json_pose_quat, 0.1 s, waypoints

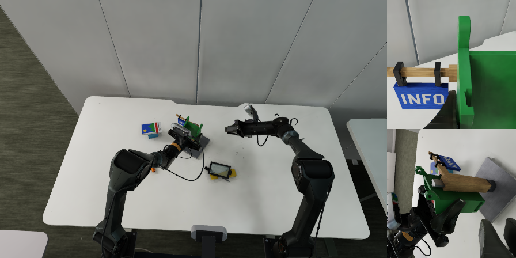R 454 -108 187, 21 82 -53, 12 -56 -82, 16. L 469 52 135, 81 -50 -29, -52 -86 3, 78. Camera -80 48 1042, 53 0 -85, 4 -100 3
{"right": {"position": [0.454, -0.108, 0.187], "rotation": [0.471, -0.874, -0.001, -0.123], "gripper": 0.016}, "left": {"position": [0.469, 0.052, 0.135], "rotation": [0.173, 0.776, -0.206, 0.570], "gripper": 0.078}}

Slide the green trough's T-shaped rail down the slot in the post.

{"right": {"rotation": [0.471, -0.873, 0.000, -0.124], "gripper": 0.015}, "left": {"position": [0.469, 0.052, 0.121], "rotation": [0.169, 0.776, -0.201, 0.573], "gripper": 0.037}}
